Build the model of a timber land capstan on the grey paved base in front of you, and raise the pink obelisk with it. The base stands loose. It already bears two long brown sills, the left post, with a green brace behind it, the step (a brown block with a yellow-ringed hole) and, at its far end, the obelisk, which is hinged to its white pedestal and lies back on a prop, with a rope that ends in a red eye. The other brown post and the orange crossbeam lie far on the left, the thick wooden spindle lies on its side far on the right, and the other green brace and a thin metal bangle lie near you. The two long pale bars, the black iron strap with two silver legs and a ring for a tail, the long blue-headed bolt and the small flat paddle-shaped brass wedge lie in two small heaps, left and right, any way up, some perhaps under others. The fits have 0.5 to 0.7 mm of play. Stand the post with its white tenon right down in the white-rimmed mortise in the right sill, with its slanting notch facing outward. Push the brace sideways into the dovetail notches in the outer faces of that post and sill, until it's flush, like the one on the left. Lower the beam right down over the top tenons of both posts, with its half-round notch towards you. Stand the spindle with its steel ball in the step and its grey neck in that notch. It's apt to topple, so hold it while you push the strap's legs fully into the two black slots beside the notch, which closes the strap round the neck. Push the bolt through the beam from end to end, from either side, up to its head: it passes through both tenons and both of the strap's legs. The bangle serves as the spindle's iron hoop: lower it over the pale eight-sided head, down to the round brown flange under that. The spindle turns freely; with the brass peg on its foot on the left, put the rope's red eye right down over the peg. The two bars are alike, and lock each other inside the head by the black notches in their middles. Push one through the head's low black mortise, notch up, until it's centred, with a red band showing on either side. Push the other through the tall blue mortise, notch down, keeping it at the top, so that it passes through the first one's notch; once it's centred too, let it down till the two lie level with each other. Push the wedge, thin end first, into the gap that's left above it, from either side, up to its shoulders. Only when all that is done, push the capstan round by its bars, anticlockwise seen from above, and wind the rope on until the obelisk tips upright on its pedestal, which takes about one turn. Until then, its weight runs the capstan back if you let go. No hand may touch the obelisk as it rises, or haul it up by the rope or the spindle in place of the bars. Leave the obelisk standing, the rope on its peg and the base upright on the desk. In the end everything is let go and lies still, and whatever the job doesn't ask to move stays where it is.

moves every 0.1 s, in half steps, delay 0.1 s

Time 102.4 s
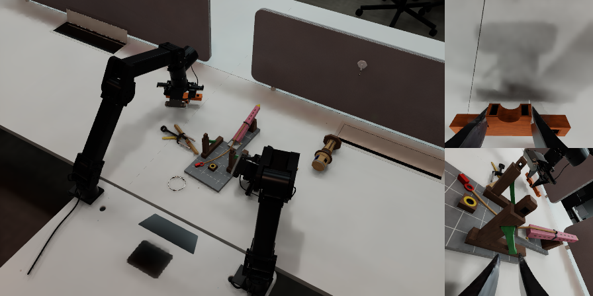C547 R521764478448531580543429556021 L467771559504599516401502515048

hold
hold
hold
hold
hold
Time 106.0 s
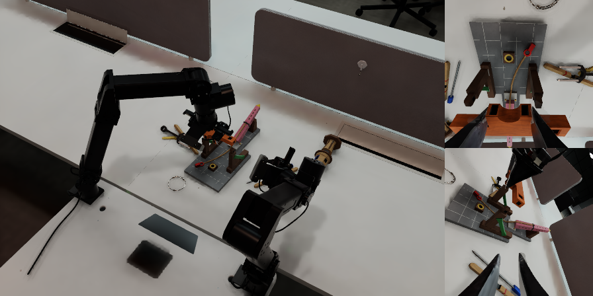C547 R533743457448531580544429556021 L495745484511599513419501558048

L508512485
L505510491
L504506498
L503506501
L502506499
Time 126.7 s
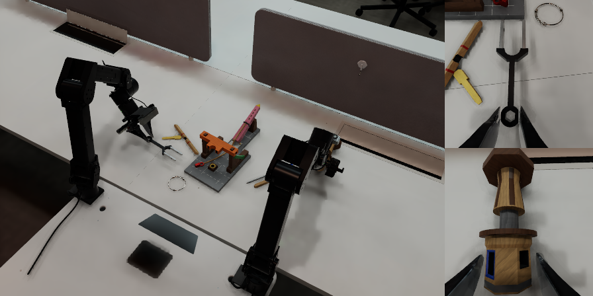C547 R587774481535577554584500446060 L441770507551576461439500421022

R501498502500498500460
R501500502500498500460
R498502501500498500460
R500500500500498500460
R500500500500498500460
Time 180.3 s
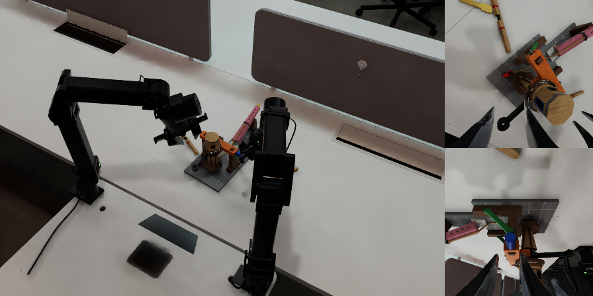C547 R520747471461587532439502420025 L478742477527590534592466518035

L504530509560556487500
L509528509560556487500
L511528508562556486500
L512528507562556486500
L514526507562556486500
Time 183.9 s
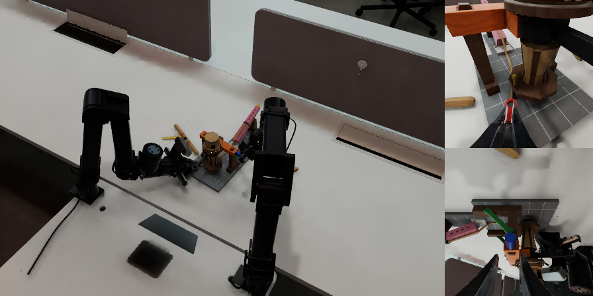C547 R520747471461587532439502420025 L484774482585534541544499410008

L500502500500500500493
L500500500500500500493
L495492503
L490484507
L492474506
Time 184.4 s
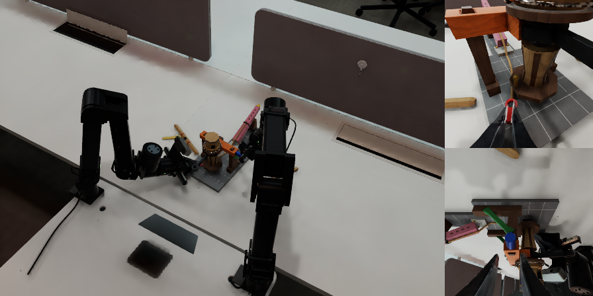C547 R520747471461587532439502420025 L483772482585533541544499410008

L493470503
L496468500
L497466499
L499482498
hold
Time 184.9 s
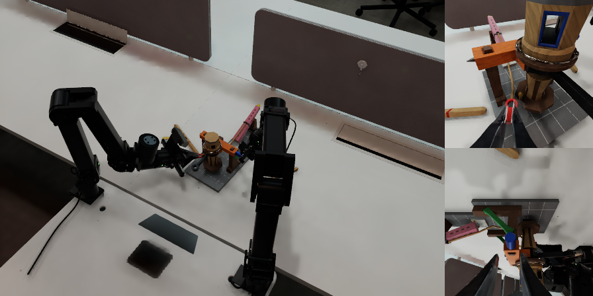C547 R520747471461587532439502420025 L482764483585532541544498410008

L497506499
hold
hold
hold
L511482499500512500493
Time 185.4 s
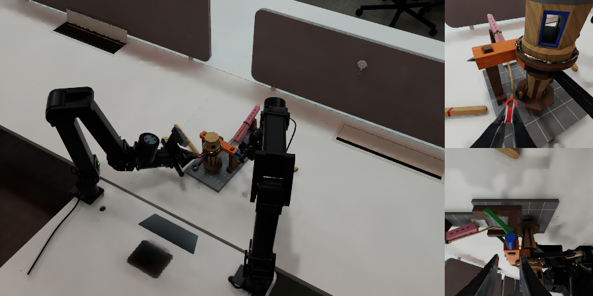C547 R520747471461587532439502420025 L482764483585534541544499410008

L520466500500524500493
L522476496501528502493
L518500492502526504493
L514510493501524502493
L514504496502518499493
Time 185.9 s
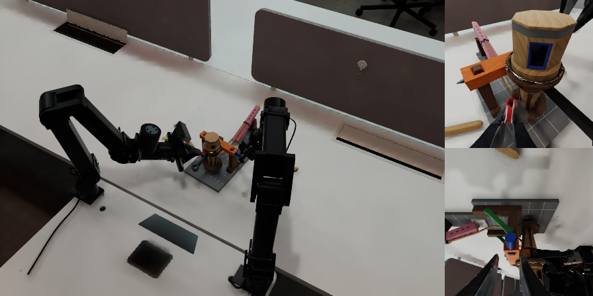C547 R520747471461587532439502420025 L486761483590535527529499404008

L510496498501510497493
L505494497
L504494500
L504496500
L503496501
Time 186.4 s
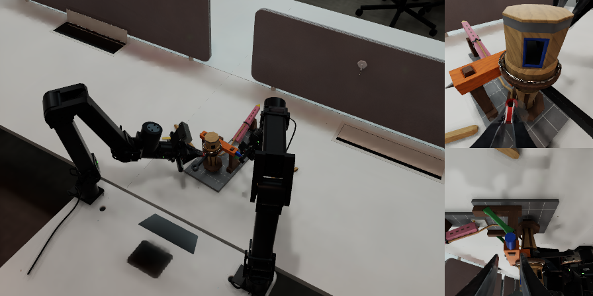C547 R520747471461587532439502420025 L487761482591535522524499403008

hold
hold
hold
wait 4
L500502500
L500506500502502499493
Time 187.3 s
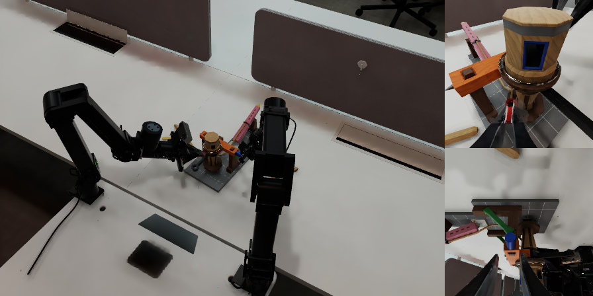C547 R520747471461587532439502420025 L487761483591534522524499403008

L500508500
L499510498
L499510498
L497512499
L497514499
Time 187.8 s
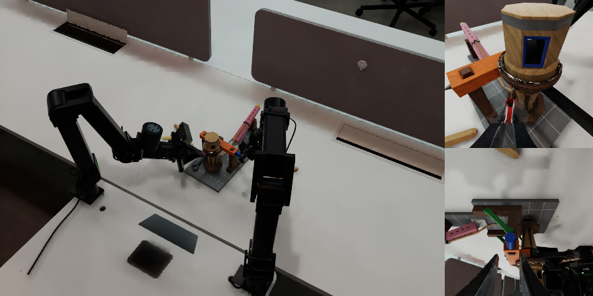C547 R520747471461587532439502420025 L487762483592533521523500403008

L497516499
L499516498
L499518498
L497518499
L496516497
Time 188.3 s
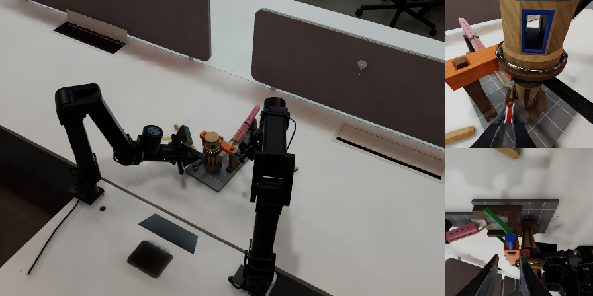C547 R520747471461587532439502420025 L487765483592533521523500403008

L499510498
L499506498
L497504499
L497504499
L497504499
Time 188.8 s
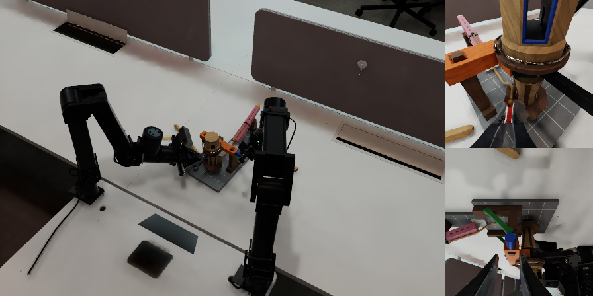C547 R520747471461587532439502420025 L487766483592533521523500403008

L499504498
hold
hold
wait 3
R515514495498476486500 L500500500500500500514
R528528489496452473500 L500500500498498501512
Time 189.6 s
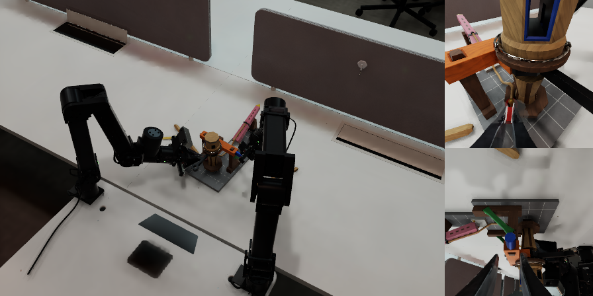C547 R520747471462587531441503419025 L487766483592533521523500403009

R537540485495436465500 L480494496498498501508
R537542480494432463500 L462488494
R540540481494430463500 L454484491
R540538481494430463500 L453488489
R541538483495430465500 L472496491
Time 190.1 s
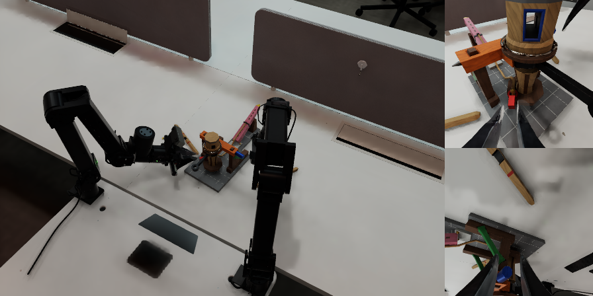C547 R528756468475596512486508401025 L481763481592533522524499403018

R542538485495430465500 L489504496
R536534488494436468500 L498504501
R532530487495444469500
R524522491496458478500
R519516493497470484500
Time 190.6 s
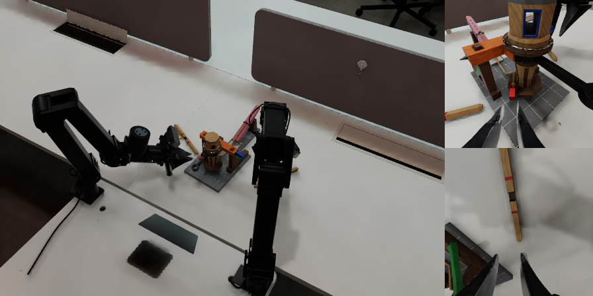C547 R536763465495600501535502406025 L478763480592534522524499403018

R512510497498484490500
R505506497497494495500
R504504498
R504504498
R502504499
R502504499
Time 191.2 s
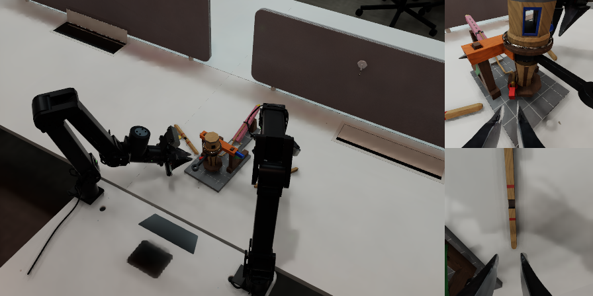C547 R538764464500600500543500410025 L478763480592534522523499403018

hold
hold
hold
R502524499
R502548499
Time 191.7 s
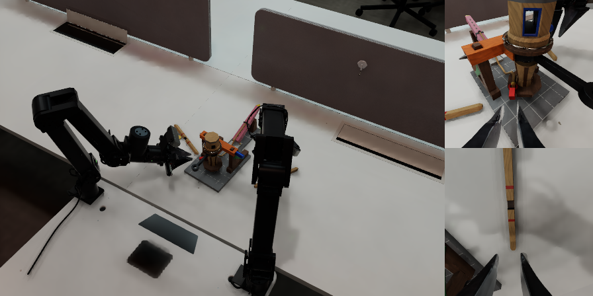C547 R538765464501600499544499410025 L478763480592534522523499403018

R503556501
R503552505
R501536506
R503524505
R502516504
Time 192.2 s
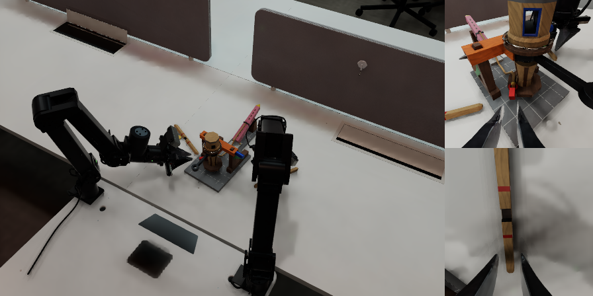C547 R538776464501600498544498410025 L478763480592534522523499403018

R501518502
R503512501
R503504501
R503500501501500502475
R502500499501500502475
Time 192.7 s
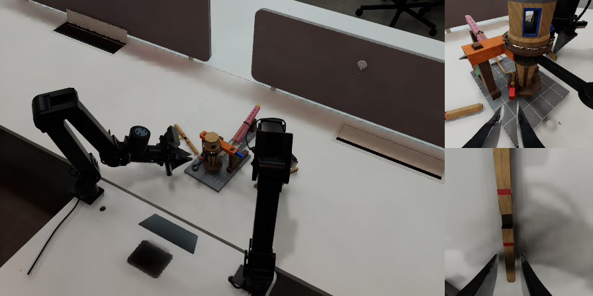C547 R538779464501600499544499410019 L478763480592534522523499403018

R500500500501500502488
R498500501501500502492
R498500501501500502492
R498500501501500502492
R498492501
R500482500
R499462498
R500446500
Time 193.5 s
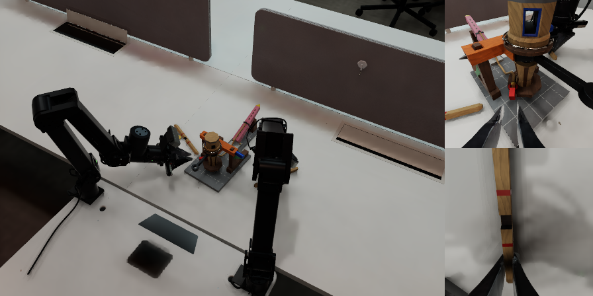C547 R538777464499600499544500410009 L478763480592534522523499403018

R500462500
R501484497
R500496496
R499496498
R500496500
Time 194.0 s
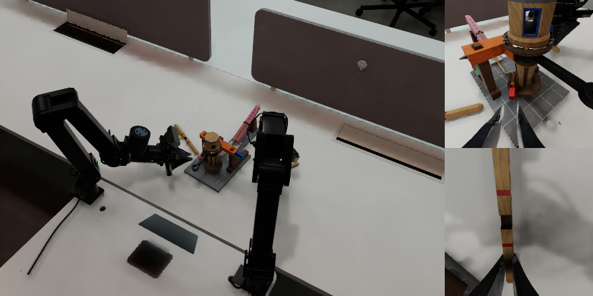C547 R538772464499600499544500410009 L478763480592534522523499403018

R500496500
hold
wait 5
R484466475499480498492
R466432450499460498492
R455416433499448498492
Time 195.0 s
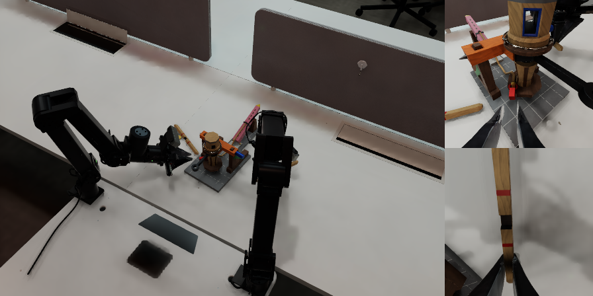C547 R536767462500600500550500413009 L478763480592534522523499403018

R456420430497446499492
R456424430496446500492
R453424432495444498492
R451438441496442497492
R449454449497440499492
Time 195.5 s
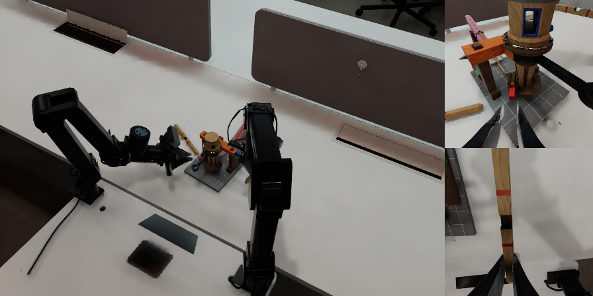C547 R525747447501600501582500442009 L478763480592534522523499403018

R449476462496440500492
R445490473497440499492
R443506482497440499492
R446514488499440498492
R452518492499446498492
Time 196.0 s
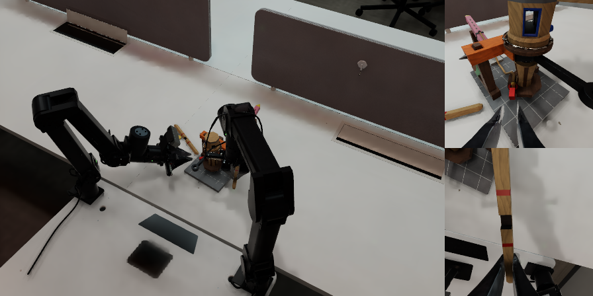C547 R512742440501600501599499487009 L478763480592534522523499403018

R456518496500454500492
R469516499500466500492
R478512499500476500492
R489508501497488499492
R494508501497494499492
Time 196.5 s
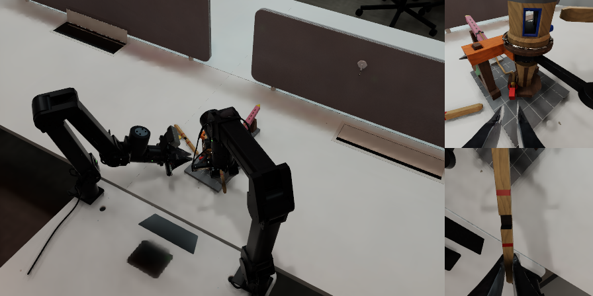C547 R504744439501600502599499516009 L478763480592534522523499403018

R498506501
R498504501
R498504501
R498504501
hold
hold
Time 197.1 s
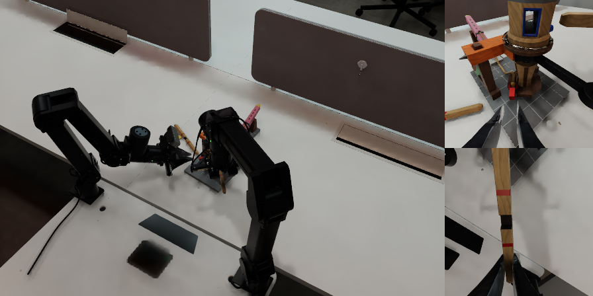C547 R504744439502600501598498518009 L478763480592534522523499403018

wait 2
R502502508
R503500516501496502492
R501500513
R500498509
R499498507
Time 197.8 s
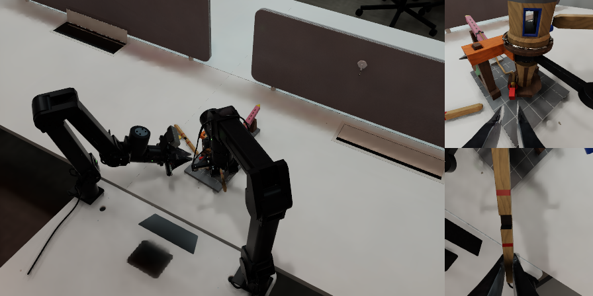C547 R504745440501600501598498519010 L478763480592534522523499403018

R499498507
R499498507
R498498510
R497500512
R497500512
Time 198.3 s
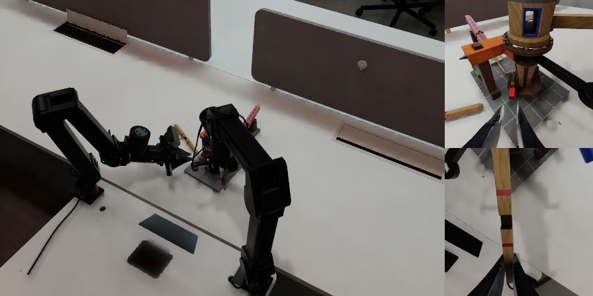C547 R503745442501600501598498520010 L478763480592534522523499403018

R497498512
R497498508
hold
hold
hold
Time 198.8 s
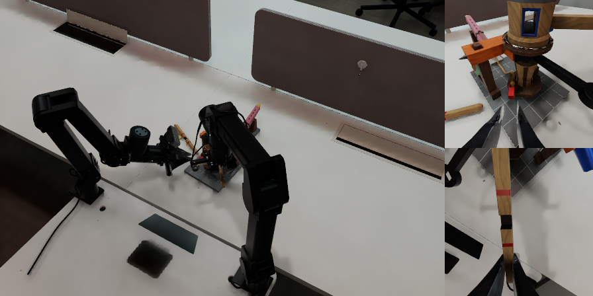C547 R503745444501600501598498520010 L478763480592534522523499403018

R498498505500504500507
R494500511498506501500
R493500514498506501500
R493500512
R493500514501504502500
R492500517501506502500
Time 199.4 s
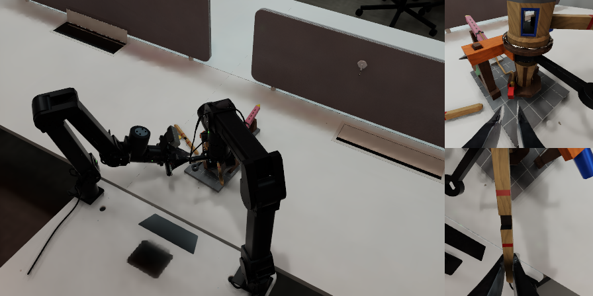C547 R502745447501600500598499518010 L478763480592534522523499403018

R492500526
R494500529
R495498531501500502500
R495498531
R496500533
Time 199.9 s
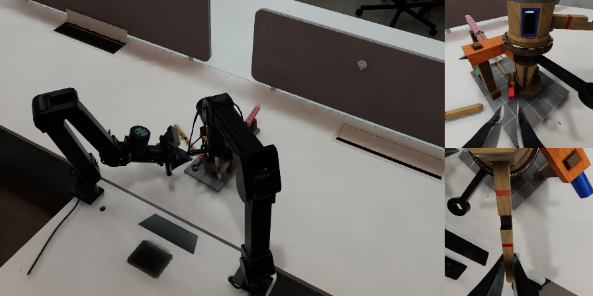C547 R501745452501600500599499516010 L478763480592534522523499403018

R495500536
R493500536
R493500536
R494500538
R495500536
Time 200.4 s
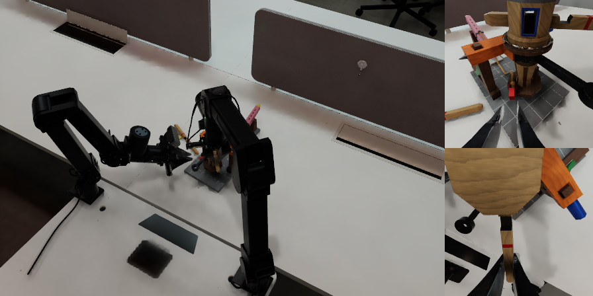C547 R499745459501600498599500516010 L478763480592534522523499403018

R494500529
R495500527
R496500524
R497500521
R497500521
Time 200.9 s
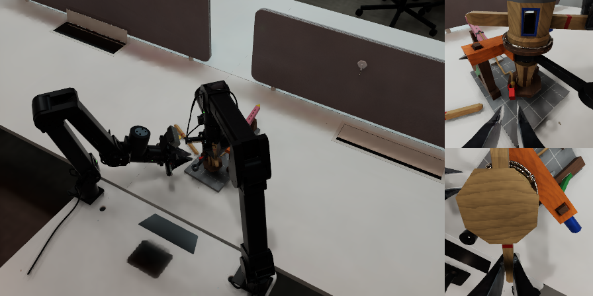C547 R499745464501600498599500516010 L478763480592534522523499403018

R496500524
R496500520
R498500514
R498500510
R498500510
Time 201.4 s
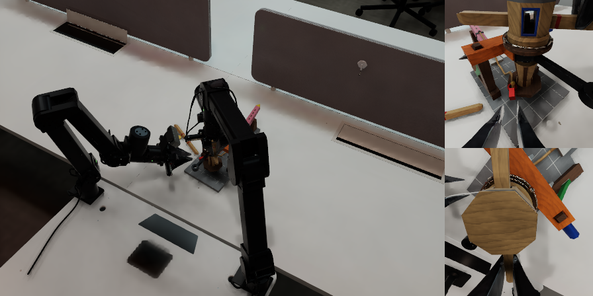C547 R498745466501600498599500516010 L478763480592534522523499403018

R498500510
R497500508
R499500507
R499500507
R499500507
R499500507
R498500505
R498500505
R498500505
R498500505
R500500504
R500500504
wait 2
R498500505500498500500
R499500507498498501500
R500500504
R503500488491500500500
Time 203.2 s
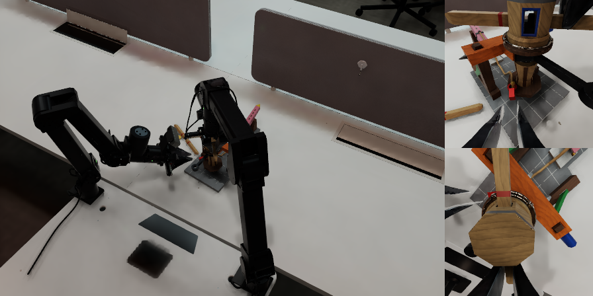C547 R498745470499600502599500517010 L478763480592534522523499403018

R503502483490500498500
R502502481490500498500
R505500482490500498500
R505500482490500498500
R504502485493500499500
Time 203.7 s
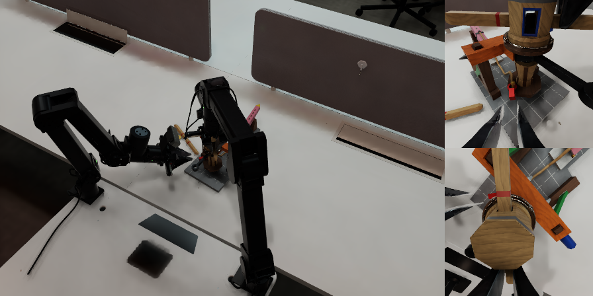C547 R498745470499600502599500517010 L478763480592534522523499403018

R503502488
R503502488
R502500490
R502500495
R502500495
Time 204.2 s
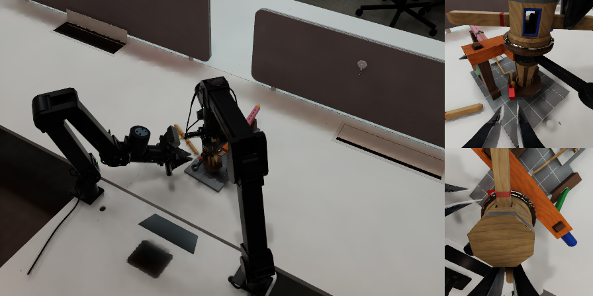C547 R498745469500600499599500517010 L478763480592534522523499403018

hold
hold
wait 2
R499500498
R498500496
R500500496
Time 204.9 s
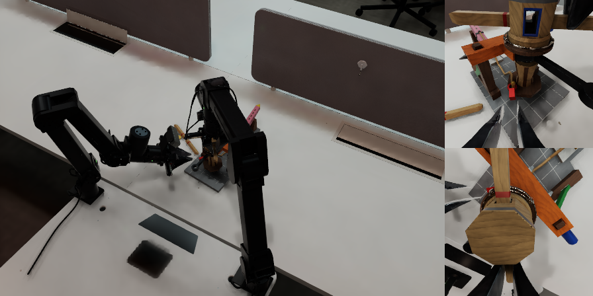C547 R498745468500600499599501517010 L478763480592534522523499403018

R500500496
hold
hold
hold
hold
